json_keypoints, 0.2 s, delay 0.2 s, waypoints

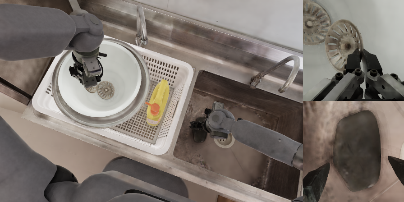R 382 -165 32, 6 1 -100, 14 -99 0, 87. L 333 378 302, -20 21 -96, -67 69 29, 6. Camera 134 51 1078, 28 6 -96, 34 -94 3
{"right": {"points": [374.9, -165.8, 152.0, 374.5, -112.1, 32.1, 389.2, -217.8, 32.2]}, "left": {"points": [357.7, 353.2, 417.0, 324.5, 386.9, 306.0, 342.0, 368.9, 298.4]}}

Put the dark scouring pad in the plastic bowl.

{"right": {"points": [374.2, -165.9, 139.6, 373.7, -112.3, 19.8, 388.4, -217.8, 19.9]}, "left": {"points": [357.9, 351.8, 417.3, 326.8, 384.4, 305.6, 340.1, 370.6, 299.7]}}
